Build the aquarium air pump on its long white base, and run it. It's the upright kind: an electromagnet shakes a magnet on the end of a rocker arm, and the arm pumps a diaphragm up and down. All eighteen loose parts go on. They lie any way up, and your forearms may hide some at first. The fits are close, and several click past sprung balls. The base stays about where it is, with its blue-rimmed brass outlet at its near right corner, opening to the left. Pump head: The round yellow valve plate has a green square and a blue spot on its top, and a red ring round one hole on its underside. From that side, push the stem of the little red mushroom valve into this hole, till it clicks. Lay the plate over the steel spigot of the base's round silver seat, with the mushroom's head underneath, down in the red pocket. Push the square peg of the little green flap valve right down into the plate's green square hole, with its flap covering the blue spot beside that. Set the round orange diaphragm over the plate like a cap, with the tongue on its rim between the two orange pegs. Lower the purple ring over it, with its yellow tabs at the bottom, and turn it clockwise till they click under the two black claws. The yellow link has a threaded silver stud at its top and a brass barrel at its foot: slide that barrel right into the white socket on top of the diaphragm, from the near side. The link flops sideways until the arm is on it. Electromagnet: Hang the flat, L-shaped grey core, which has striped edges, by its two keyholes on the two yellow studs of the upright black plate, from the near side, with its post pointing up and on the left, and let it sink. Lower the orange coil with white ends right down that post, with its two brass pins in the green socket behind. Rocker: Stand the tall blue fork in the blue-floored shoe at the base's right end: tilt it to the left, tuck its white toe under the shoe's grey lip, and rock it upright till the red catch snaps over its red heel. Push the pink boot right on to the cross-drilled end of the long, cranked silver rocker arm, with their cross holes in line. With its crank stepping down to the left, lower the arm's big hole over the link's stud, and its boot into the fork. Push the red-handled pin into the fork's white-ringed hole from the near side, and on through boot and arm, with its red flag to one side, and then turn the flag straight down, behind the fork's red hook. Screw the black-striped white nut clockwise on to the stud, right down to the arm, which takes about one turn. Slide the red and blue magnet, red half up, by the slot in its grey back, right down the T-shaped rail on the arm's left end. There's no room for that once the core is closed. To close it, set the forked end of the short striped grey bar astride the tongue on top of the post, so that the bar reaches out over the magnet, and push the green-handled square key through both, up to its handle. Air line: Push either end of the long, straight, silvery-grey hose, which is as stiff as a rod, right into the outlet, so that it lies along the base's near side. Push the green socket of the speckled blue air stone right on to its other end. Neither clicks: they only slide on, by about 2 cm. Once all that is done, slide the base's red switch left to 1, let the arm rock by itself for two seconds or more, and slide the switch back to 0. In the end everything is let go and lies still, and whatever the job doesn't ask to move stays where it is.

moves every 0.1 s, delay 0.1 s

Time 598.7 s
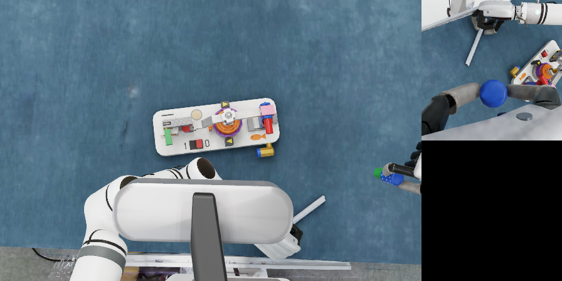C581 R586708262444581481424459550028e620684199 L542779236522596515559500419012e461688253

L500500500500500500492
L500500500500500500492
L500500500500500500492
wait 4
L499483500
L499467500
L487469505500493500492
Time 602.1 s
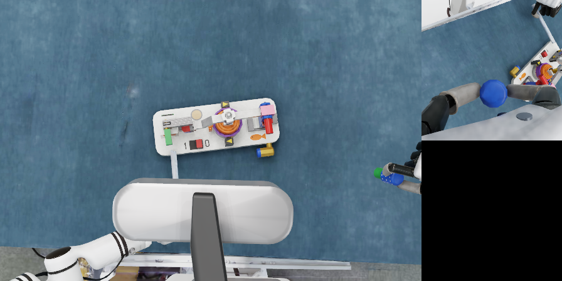C581 R586708262444581481424459550028e620684199 L478769250497596526599499513012e396683199

L472502506500488501492
L475503506500489501492
L474504507500488500492
L474505507500487500492
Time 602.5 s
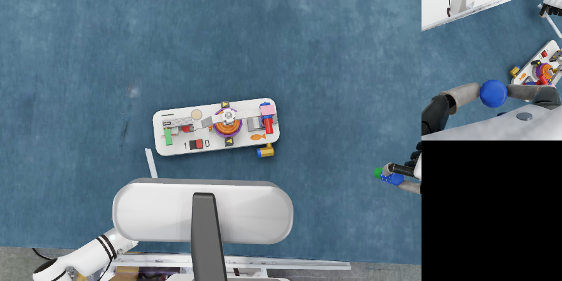C581 R586708262444581481424459550028e620684199 L468770252492596525596500530012e397682190

L486502505501493500492
L489502504501495500492
L488503504501494500492
L487504504500493500492
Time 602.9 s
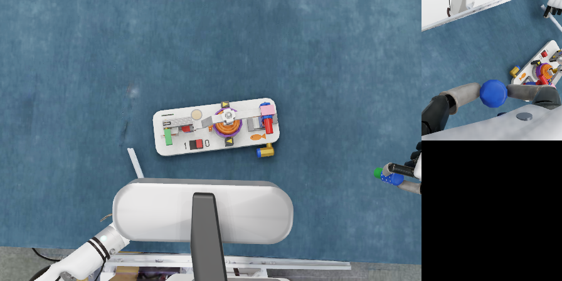C581 R586708262444581481424459550028e620684199 L461771254490596525592500540012e398683185

L490503504500495499492
L491502504500496500492
L492502503500496500492
L492502503500496500492
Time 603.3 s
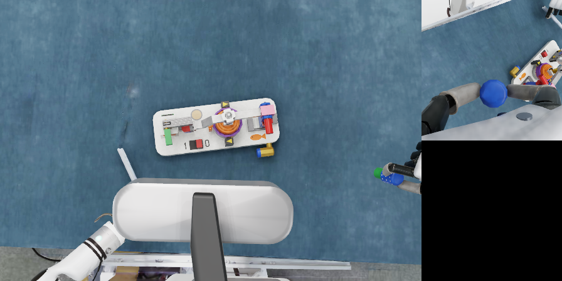C581 R586708262444581481424459550028e620684199 L457772255488596524589500546012e399683182

L492502503500496500492
L493502503501497500492
L496501502
L498500501
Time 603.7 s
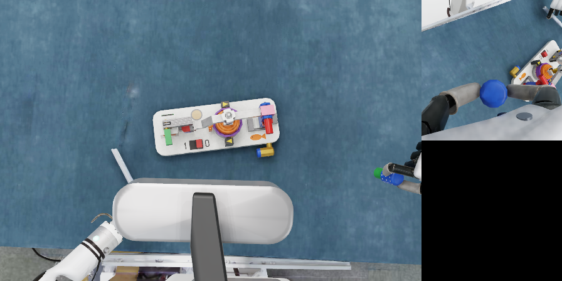C581 R586708262444581481424459550028e620684199 L455773256487596523587500550012e400684180

L499499502
L499499502
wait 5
L500504500
L501507500500499500492
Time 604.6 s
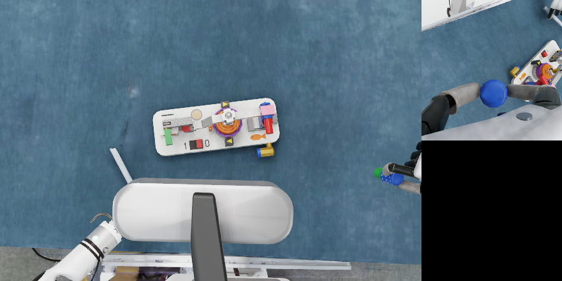C581 R586708262444581481424459550028e620684199 L454774256487596524587499550012e401685180

L501509500
L501508500500499500492
L501506499
L502505499
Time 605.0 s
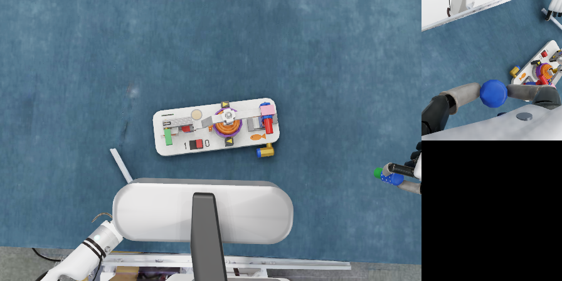C581 R586708262444581481424459550028e620684199 L455776256487596524586499551012e402687180

L501507499
L501505499
L502502499
hold
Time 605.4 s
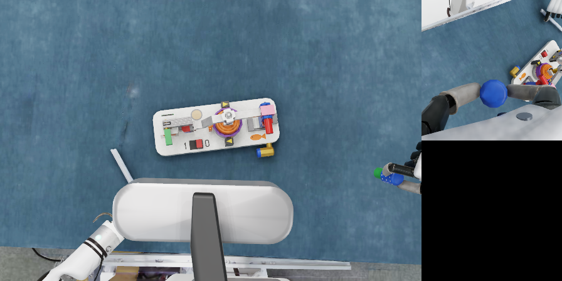C581 R586708262444581481424459550028e620684199 L454778256487596524586499551012e403688180

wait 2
L501499499500500500524
L501498499500500500524
L500498500500500500516
L499500499500500501505
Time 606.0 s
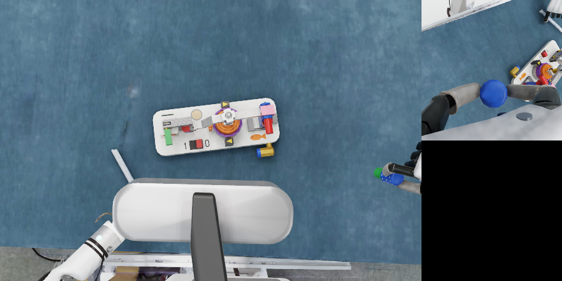C581 R586708262444581481424459550028e620684199 L455778256487596524586499551024e403688180

hold
hold
hold
hold
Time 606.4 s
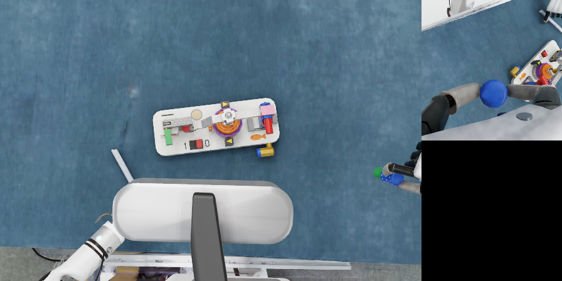C581 R586708262444581481424459550028e620684199 L455778256486596524586499551025e403687180

L500488499
L501475497
L497471496497500498500
L491475494494500498500
L484485494492500498500
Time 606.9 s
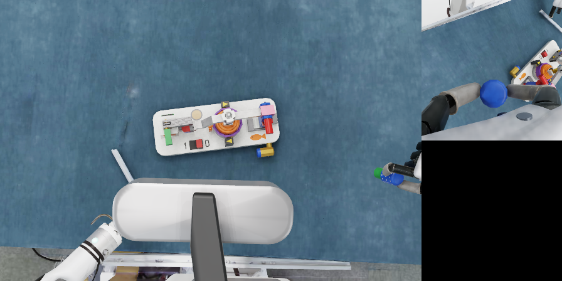C581 R586708262444581481424459550028e620684199 L455769255488597521586499551025e399681179

L484494495491500497500
L485499495491501497500
L491500497495501499500
L492500498496501499500
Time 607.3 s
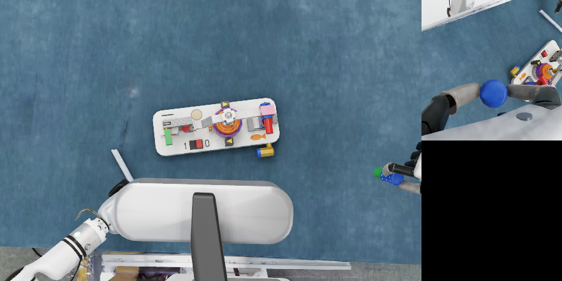C581 R586708262444581481424459550028e620684199 L449766253492599509586503551025e393671186

L493500497495500498500
L491500497496500499500
L492500497496501499500
L492501497495501498500
